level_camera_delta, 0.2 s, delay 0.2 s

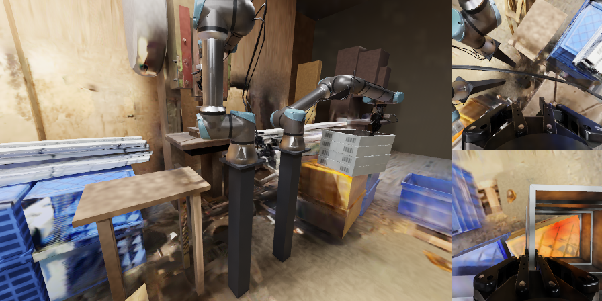R 1173 226 1373, -8 100 0, -94 -7 -33, 13. L -122 -70 1207, 4 100 -3, -92 5 40, 46. Camera 374, 0 25 97, 100 0 0

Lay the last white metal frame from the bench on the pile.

R499499500500500500527 L500500500500500500499
